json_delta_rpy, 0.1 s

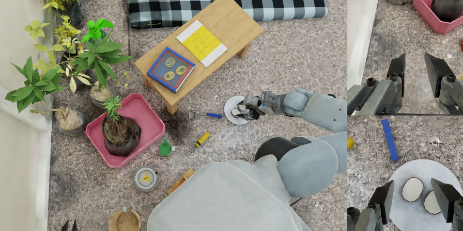R 209 -431 68, 46 32 -83, 57 -82 0, 48. L 271 314 250, 58 -41 -71, -58 -82 0, 23. Camera 96 18 1436, 19 -16 -97, -65 -76 0

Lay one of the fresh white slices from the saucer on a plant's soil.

{"right": {"position": {"x": -0.4, "y": 0.8, "z": 0.0}, "rotation": {"roll": 0.2, "pitch": 0.0, "yaw": -0.3}, "grip": 0.49}}
